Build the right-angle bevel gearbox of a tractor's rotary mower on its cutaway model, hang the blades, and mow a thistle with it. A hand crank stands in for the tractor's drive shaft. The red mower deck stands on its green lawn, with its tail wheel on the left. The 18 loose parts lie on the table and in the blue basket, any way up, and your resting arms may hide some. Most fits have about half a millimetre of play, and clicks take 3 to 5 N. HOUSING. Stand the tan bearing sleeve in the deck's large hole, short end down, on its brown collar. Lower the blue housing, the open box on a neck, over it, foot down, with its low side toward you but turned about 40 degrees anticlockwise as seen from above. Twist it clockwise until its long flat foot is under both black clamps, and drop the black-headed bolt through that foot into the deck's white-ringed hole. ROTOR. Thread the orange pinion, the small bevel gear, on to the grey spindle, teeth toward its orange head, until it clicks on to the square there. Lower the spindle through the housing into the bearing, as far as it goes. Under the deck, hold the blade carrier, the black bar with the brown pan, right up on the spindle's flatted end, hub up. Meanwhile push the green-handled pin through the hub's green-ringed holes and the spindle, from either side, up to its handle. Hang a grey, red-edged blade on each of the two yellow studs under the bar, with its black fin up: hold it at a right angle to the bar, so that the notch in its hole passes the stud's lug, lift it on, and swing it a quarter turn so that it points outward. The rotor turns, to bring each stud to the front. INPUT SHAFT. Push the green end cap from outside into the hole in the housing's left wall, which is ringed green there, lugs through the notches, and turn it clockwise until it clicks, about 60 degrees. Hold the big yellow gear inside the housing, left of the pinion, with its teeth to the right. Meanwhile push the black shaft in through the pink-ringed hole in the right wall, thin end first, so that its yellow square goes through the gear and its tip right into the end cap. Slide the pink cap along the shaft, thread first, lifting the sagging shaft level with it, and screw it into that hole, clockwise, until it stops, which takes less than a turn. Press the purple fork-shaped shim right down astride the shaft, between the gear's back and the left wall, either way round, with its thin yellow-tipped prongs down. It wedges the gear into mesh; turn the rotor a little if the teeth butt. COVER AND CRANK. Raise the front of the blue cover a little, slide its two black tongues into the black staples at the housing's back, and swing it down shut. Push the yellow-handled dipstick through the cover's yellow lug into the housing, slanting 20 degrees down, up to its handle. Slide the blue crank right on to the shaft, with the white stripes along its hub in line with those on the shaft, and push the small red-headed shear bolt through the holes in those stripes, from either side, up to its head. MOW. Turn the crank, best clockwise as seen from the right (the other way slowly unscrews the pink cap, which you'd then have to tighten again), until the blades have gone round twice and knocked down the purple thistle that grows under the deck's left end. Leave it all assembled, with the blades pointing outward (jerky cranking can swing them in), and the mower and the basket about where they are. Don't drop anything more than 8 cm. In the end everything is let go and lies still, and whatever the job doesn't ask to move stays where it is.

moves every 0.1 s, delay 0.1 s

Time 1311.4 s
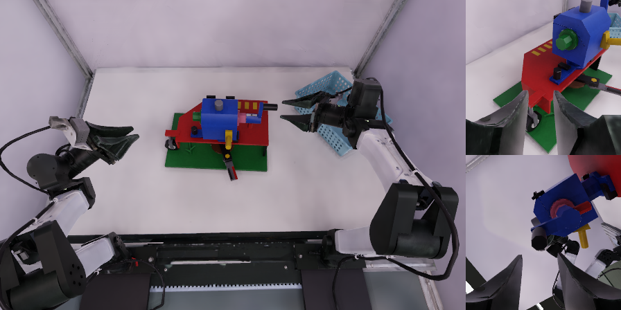C562 R536646360416526547499586450037 L434647343576487563564500423024

R507487486501498502500
R506487486502498501500
R506486487502498501500
R507487487502497501500
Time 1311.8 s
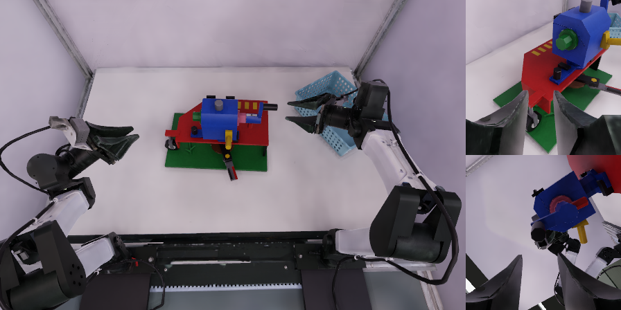C562 R539645359416527548498586449037 L434647343576487563564500423024

R504489488502497502500
R502490489502497502500
R499491490502497502500
R498491490502497502500
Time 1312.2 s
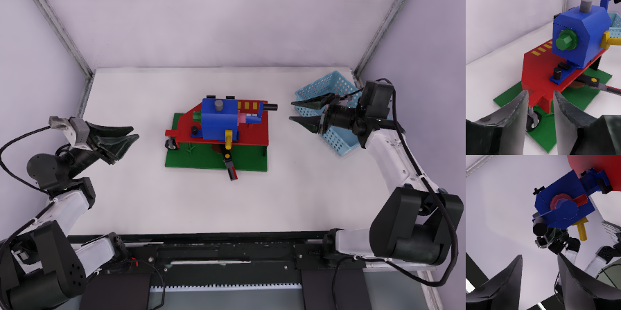C562 R540644358416527548498586449037 L434647343576487563564500423024

R498491491502497502500
R498491491502498502500
R499492492502498501500
R500495495
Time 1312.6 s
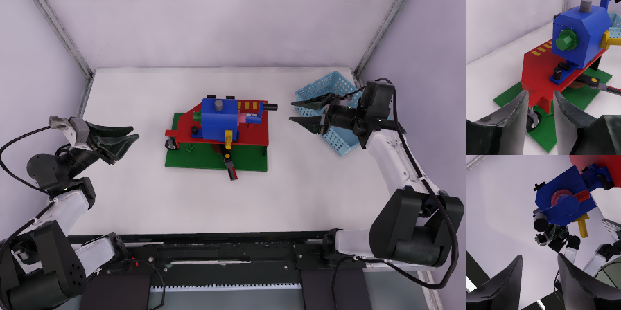C562 R540642356415525547498587451037 L434647343576487563564500423024

R500500498
R500503500
R500503501
R500503501
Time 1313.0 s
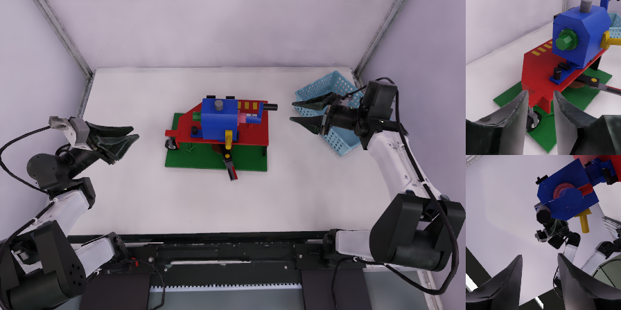C562 R540641355415524546498587451037 L434647343576487563564500423024

R500502501
R500502502
R500502501
R500502502
R500502502
R500502502
R500502501
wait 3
